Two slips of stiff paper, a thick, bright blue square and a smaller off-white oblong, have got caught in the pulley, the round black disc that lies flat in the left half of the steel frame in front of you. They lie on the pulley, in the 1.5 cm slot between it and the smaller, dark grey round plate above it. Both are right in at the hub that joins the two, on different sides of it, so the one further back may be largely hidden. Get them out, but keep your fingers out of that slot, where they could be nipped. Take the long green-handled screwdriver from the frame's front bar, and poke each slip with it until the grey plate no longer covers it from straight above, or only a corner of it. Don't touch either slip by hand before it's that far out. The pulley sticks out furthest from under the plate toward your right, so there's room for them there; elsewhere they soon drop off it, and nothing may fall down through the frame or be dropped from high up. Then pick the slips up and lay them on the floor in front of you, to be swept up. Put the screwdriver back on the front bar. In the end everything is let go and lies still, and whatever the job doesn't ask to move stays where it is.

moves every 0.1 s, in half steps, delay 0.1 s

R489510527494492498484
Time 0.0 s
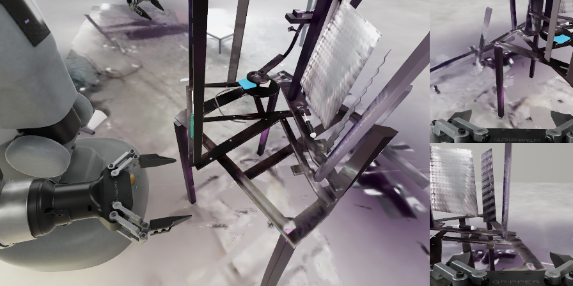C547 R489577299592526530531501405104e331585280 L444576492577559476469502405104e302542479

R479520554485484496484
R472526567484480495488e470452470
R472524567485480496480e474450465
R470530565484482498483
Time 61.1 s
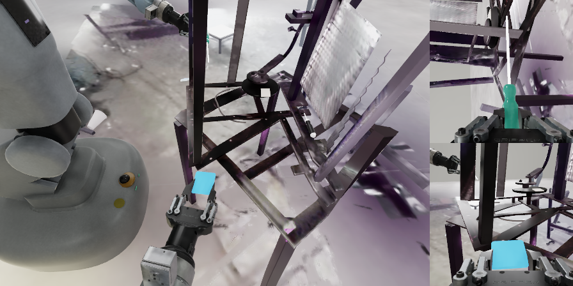C547 R493610324524522594597498475045e390556243 L490594484584532456469594510019e358510514

R487516490 L475496496499500504490
R483522489500502500490 L471496498e499464492
R483522489 L471496495500500503490e500464493
R481524488 L470500497499500504490
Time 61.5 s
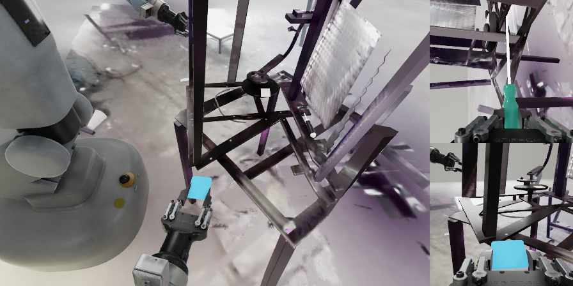C547 R491613323525521594597497475045e389556243 L484594484583534456466594510019e357505513

R484522488502502501490 L471496495498500503490
R483524489 L470498497
R480526490 L471496495500500503490
R485518493 L480498497
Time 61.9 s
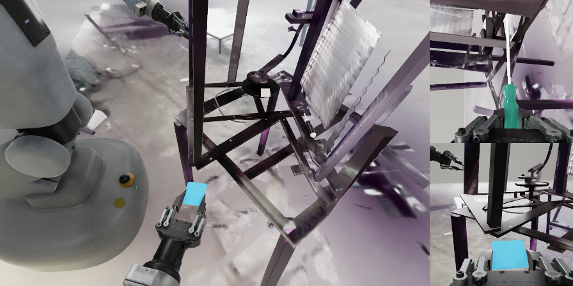C547 R488616321526520594596497474045e387556243 L478594483582536456464593509019e356500511

R488520496 L483498489499500504490
R488526499496502502490 L479498484498500506490
R486532502495502504490 L477498480
R485528503496502502490e489508501 L477500480499500504490
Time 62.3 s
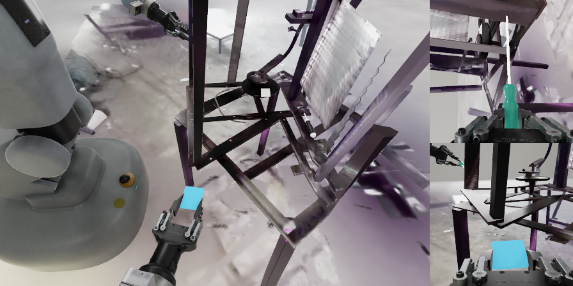C547 R486620320527522594596498473045e386556243 L474594481581539456461592509019e355496510

R486528502496502502490e488510503 L477500480498500506490
R486526502496502502490 L477498480498500506490e504470488
R489526501495502504490 L477500480500500507490e506470489
R489526501 L479500481
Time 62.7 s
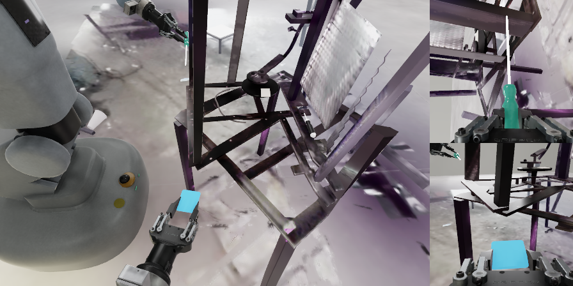C547 R484625321528525593596498472045e384557243 L469595478579542456457590508019e355492508

R489528504495502504490 L485498476499500504490
R491530506495502504490 L492502471498500506490
R490528507 L496498469498500506490
R492528507496502502490 L496498469498500506490
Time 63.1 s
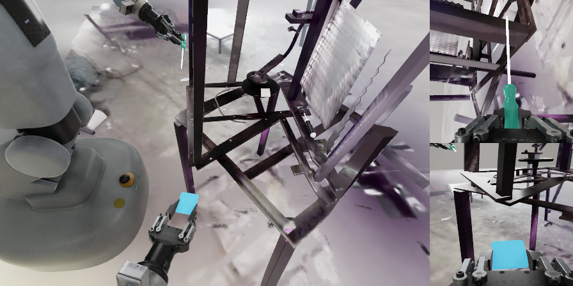C547 R482630322528527592596498471045e384557243 L467595473577545456453588508019e355489507

R492530507495502504490 L496498469496500505490
R488528509495500504490 L496500469496500505490
R491528508e491516506 L495500471499500504490
R491528508496502502490e490516507 L496498469499500504490
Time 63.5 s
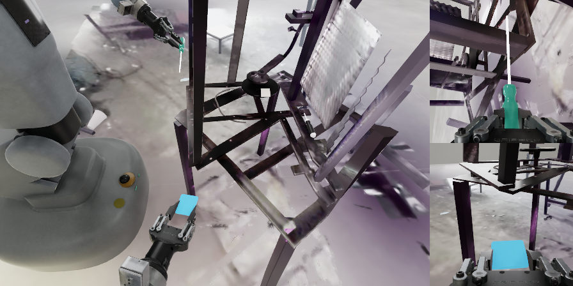C547 R481635323529530591595498470045e383559244 L465596467576548455449586506019e355488506

R495520504 L497498478
R495518504 L497498478499500504490
R495522506496502502490 L497500475
R495528506495502504490 L499498469498500503490
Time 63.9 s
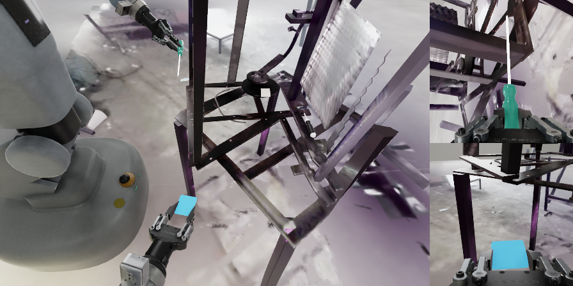C547 R481639325530532590595498469045e382561245 L465597462574550455446584505019e355487506

R490528507 L496500469498500506490e511492499
R491528508496502502490 L497500468498500506490e511492499
R494528505496504502490 L494500468498500506490
R488528509496502505490 L496500469498500506490
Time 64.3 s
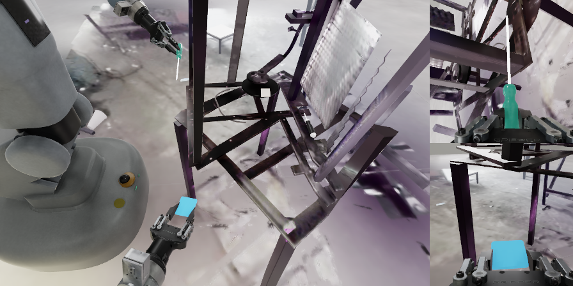C547 R480644326531535588595497468045e382563246 L464597456572552455443582504019e356486506

R490530510 L497500468
R492520507496500502490 L498498476499500502490
R495522504 L497500475496500505490
R494524505496502502490 L499500474
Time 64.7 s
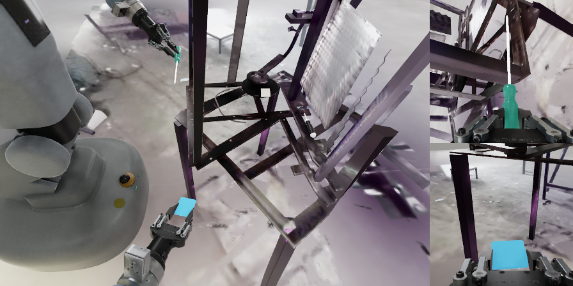C547 R479648328531537587594498467045e382565246 L463598451570555454440580503019e357487506

R492530507 L500500467499500504490
R490528507495502504490 L498502466498500506490
R491530506495502504490 L498498466496502505490
R488528509e492514507 L497500468496500505490
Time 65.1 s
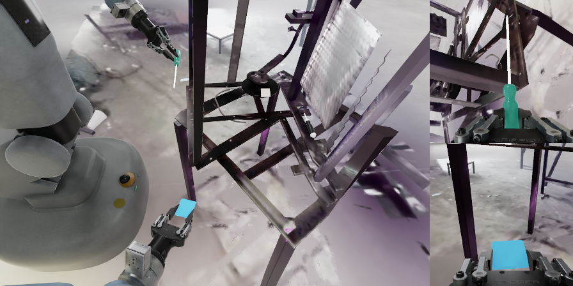C547 R478653329532540586594498466045e382566247 L462599446568557454437577502019e357488507

R490530507496502502490 L499500469498500506490
R492528504495502504490 L497500465498500506490
R495518504 L501496476
R495520506496502502490 L499498474498500503490
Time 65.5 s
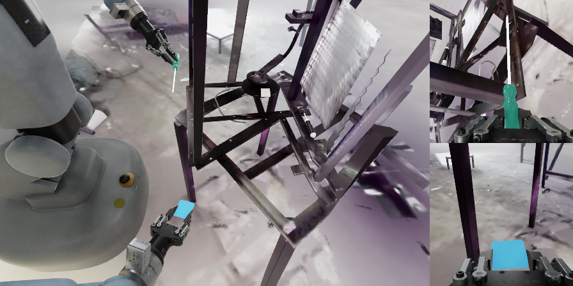C547 R477657330532542585594498465045e381568248 L462599440566559454434575501018e358491508

R494526505496504502490 L503502472498500506490e512510507
R488528509496502505490 L504500468498500506490e514516508
R487530507496502505490 L504502468498500506490
R491528506495502504490 L503500467498500506490
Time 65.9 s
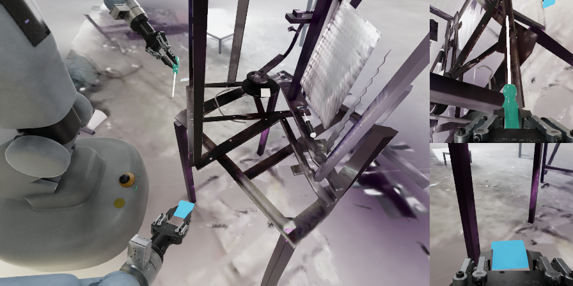C547 R476662332533544583593498464045e381570249 L462600435564562453430572500018e360494510

R488530506495502504490 L503500467498500506490
R490528507495504504490 L504498465499500504490
R488530509496504505490 L504498468499500504490
R490520507 L503498477
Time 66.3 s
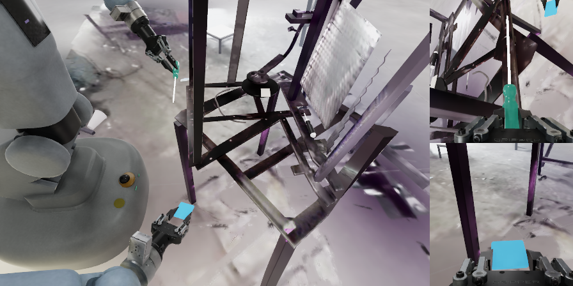C547 R476666333535547581592498461045e380571250 L463601429561564454427568499018e361500512

R489522504496502502490 L505498476498498503490
R490528503495502504490 L506502472498498506490
R486530509496502505490 L507498468498500506490
R490530507495504504490 L509498469498500506490
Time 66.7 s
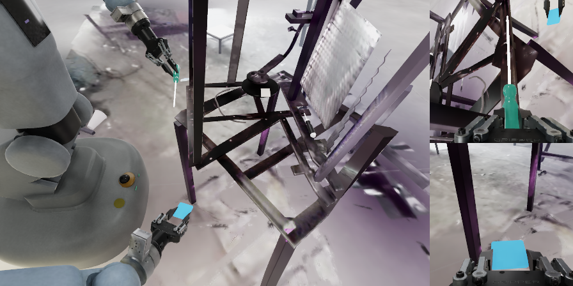C547 R474670334535549580592499460045e380573251 L464602424559567454424565498018e363509514

R489530504495504504490 L509498469498500506490
R486528509e489516511 L510498470498498506490
R487528507496502505490e489516511 L513496470498498503490
R490528503495504506490 L512496469498498503490
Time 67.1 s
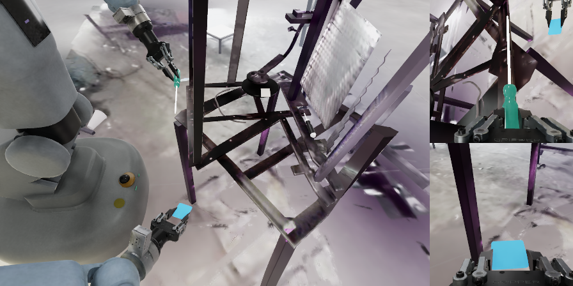C547 R473676336536552578591499458045e379576253 L465603418555569454421561497018e365521516

R496518502 L507496480
R494520505496502502490 L510496480498500503490
R490528503495504504490 L511500476500500507490
R487528507496504505490 L516498472499498504490
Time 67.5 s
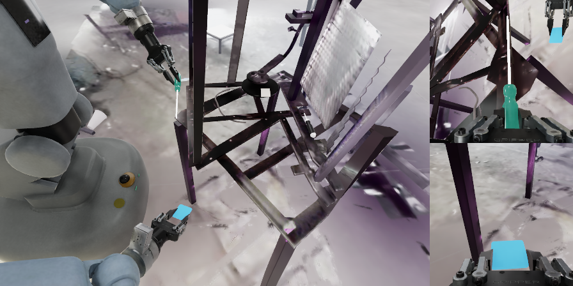C547 R473679337537554575590500456045e378578254 L466604414552572454418557496018e368534515

R487530507495502504490 L518498473498498503490
R486530505495502504490 L512502474498498506490
R489530504495504504490 L514502475498498506490e529566482
R489530504495504504490 L513500473498498506490e531562479
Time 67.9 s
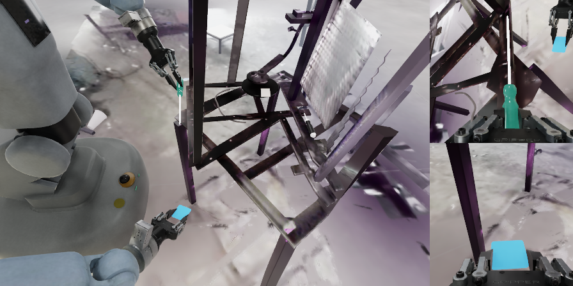C547 R471684338538557573589500454045e378580256 L468605408549574454415553494018e373548513

R485530506496502505490 L515500474498498506490
R488522503 L511498483
R490522503496502502490 L514504488
R490526503495504504490 L520510487500498503490
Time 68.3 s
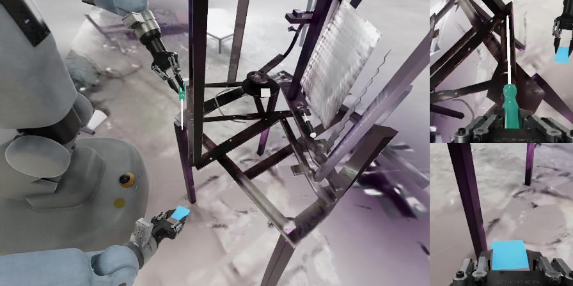C547 R470688340538559571588500453045e377581258 L470605404547575453414550493018e379557509

R485530506496504505490 L522510484
R486530505495504504490 L525508484500500503490
R486532505495502504490 L522512484
R487530507496502505490 L524510485499500502490
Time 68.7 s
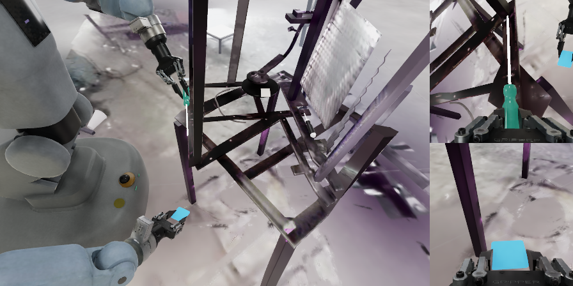C547 R469693341539561569587500450045e377584260 L474608400545576453412548493018e385563506

R489530504495504504490 L521512486499500504490
R492528504495504504490 L524512485
R490520503 L517506491
R489522501495502504490 L507502498
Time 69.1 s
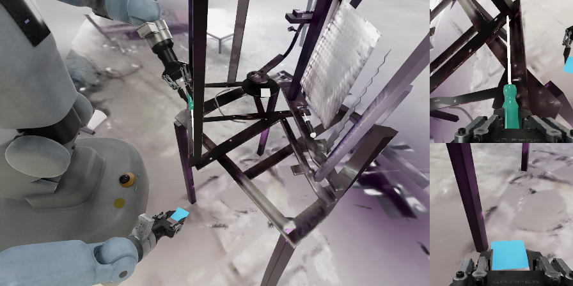C547 R468698342539564566586501448045e377586262 L478610397544577453412546494018e390567502

R490528503495502504490
R487532510496502505490
R488534506495504504490e491518518
R488532506495504504490e488516519
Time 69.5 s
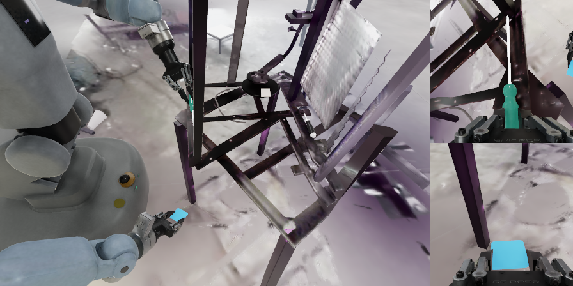C547 R466703344539566564585501447045e376588264 L478611397544577453411546493018e391567502

R486532505495504504490
R490532503495504504490
R490522500495504504490
R489522501495502504490
